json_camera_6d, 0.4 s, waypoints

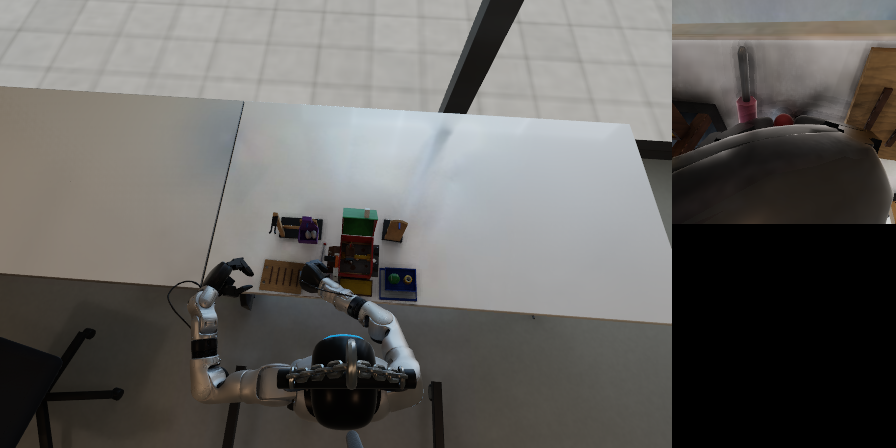R -60 170 1154, 22 3 98, -97 -6 22, 16, tips -29 71 133, -27 91 124, -56 38 53. L -246 161 970, 87 19 46, -1 -91 41, 24, tips 29 66 128, 30 97 124, 58 42 50. Camera 1137, 0 -40 -92
{"right": {"position": [-0.060, 0.170, 1.154], "rotation": [-0.064, 0.998, -0.016, -0.974, -0.059, 0.218], "gripper": 0.016, "thumb": [-0.029, 0.071, 0.133], "index": [-0.027, 0.091, 0.124], "middle": [-0.056, 0.038, 0.053]}, "left": {"position": [-0.246, 0.161, 0.970], "rotation": [-0.499, 0.359, 0.789, -0.011, -0.913, 0.408], "gripper": 0.024, "thumb": [0.029, 0.066, 0.128], "index": [0.030, 0.097, 0.124], "middle": [0.058, 0.042, 0.050]}}

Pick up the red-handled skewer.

{"right": {"position": [-0.063, 0.173, 1.144], "rotation": [-0.057, 0.998, -0.024, -0.974, -0.050, 0.222], "gripper": 0.000, "thumb": [-0.029, 0.070, 0.133], "index": [-0.027, 0.091, 0.125], "middle": [-0.056, 0.039, 0.053]}, "left": {"position": [-0.246, 0.161, 0.970], "rotation": [-0.498, 0.359, 0.789, -0.011, -0.913, 0.408], "gripper": 0.031, "thumb": [0.029, 0.067, 0.127], "index": [0.029, 0.097, 0.124], "middle": [0.058, 0.042, 0.050]}}
